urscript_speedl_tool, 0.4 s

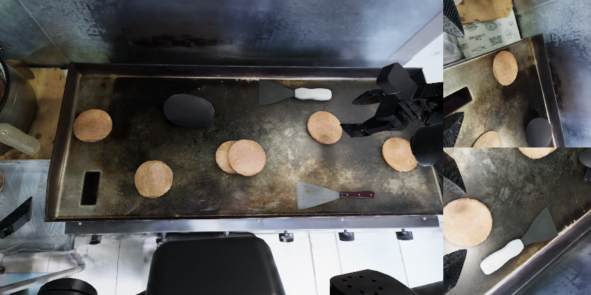R 385 655 317, -34 88 33, 52 -11 84, 74. L -440 632 105, 31 59 75, 93 0 -38, 95. Camera 801, 5 95 31, 100 -5 0

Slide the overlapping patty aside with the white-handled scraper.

speedl(in_tool([0.094, 0.141, 0.114, 0.36, -0.49, -0.59]), a=5) # right
rq_move(76) # right
speedl(in_tool([0.000, 0.000, 0.000, 0.00, 0.00, 0.00]), a=5) # left
rq_move(0) # left
